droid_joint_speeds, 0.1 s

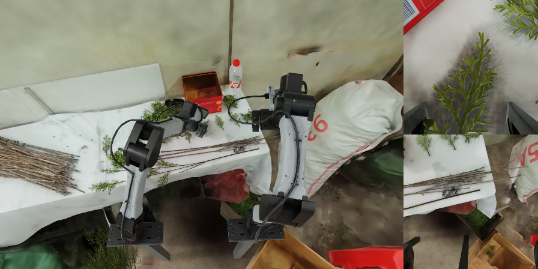R joints -13 77 98 -85 -6 -11, 273 -273 309, 46 1 -89, -1 -100 -1, 98. L joints -26 129 88 -13 7 9, 486 -30 15, 46 -37 -81, -61 -80 1, 66. Camera -192 -45 938, 57 1 -82, -3 -100 -3

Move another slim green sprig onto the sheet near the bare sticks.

[0.00, 0.00, 0.00, 0.00, 0.00, 0.00, 0.00, 0.00, 0.04, -0.01, 0.04, -0.01, 0.01, 0.32]
